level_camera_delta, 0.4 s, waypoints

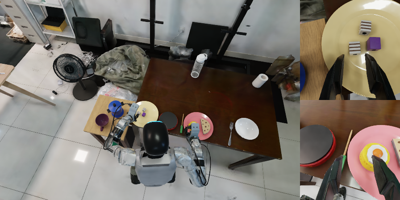R 273 1068 383, -2 47 88, 100 5 0, 47. L -109 1099 504, 36 68 64, 88 0 -48, 32. Camera 1163, 0 87 49, 100 0 0

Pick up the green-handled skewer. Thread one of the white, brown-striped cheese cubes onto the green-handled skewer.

R454545493521520493491 L500500500500500500500
